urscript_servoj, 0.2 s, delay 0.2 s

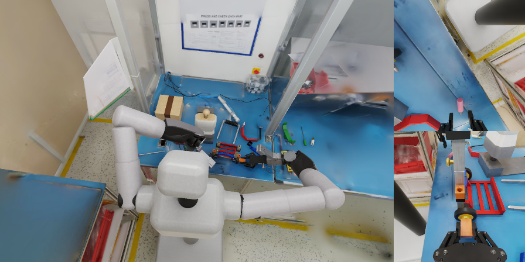R joints -42 103 -1 -92 66 -31 57, 324 -274 29, 12 85 -52, 99 -15 -2, 22. L joints -124 9 126 -112 -47 48 -55, 318 61 55, 11 25 -96, -84 54 5, 30. Camera -199 -34 1173, 52 3 -85, 7 -100 1
servoj([-0.7293, 1.7942, -0.0170, -1.6017, 1.1598, -0.5384, 0.9954]) # right
rq_move(176) # right
servoj([-2.1705, 0.1644, 2.1952, -1.9615, -0.8127, 0.8445, -0.9585]) # left
rq_move(145) # left

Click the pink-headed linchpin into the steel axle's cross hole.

rq_move(255) # right
servoj([-2.1317, 0.1674, 2.2195, -1.9626, -0.8065, 0.8546, -0.9146]) # left
rq_move(142) # left
